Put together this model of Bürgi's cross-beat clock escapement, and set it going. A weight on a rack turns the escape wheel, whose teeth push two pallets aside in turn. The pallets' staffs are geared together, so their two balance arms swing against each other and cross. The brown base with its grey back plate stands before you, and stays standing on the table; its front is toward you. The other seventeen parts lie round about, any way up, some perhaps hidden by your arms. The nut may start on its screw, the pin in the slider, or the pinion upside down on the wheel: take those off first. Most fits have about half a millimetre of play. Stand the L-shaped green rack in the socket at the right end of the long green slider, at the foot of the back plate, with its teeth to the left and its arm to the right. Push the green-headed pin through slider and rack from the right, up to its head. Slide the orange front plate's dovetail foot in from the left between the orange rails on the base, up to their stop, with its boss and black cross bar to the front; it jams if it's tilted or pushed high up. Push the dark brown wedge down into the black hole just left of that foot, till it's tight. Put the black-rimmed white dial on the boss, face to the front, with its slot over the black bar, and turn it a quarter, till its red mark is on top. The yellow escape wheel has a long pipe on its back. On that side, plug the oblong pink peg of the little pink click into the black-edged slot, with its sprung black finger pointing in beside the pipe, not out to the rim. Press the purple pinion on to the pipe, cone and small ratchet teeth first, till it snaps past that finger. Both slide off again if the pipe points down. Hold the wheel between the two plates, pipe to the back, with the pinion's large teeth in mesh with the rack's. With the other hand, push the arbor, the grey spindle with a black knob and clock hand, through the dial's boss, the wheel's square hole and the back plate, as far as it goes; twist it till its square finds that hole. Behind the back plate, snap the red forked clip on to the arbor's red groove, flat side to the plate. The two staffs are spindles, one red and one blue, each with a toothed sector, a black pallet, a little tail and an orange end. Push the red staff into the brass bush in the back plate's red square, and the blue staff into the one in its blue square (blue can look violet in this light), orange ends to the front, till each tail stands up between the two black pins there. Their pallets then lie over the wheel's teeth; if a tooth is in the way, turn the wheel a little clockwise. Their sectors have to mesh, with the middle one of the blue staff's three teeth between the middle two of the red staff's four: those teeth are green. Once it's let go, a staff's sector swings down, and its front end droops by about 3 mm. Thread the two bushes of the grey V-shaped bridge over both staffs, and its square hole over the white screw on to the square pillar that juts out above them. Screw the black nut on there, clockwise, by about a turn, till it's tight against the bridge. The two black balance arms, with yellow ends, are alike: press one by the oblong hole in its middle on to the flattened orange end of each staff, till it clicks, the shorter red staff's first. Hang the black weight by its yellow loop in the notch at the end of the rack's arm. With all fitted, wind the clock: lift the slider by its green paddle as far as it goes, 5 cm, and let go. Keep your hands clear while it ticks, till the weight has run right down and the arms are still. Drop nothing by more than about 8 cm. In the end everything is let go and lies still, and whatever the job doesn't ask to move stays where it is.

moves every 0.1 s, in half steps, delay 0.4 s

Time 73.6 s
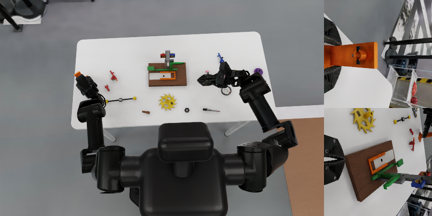C572 R547790382422558522529502596000e618735285 L375806392445550567578501563036e426754266

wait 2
L500482500
L500462500
L517440499496502501490
L536430497488506501490
L570440501480512500490
L588450502474514503490
L603456508477516503490
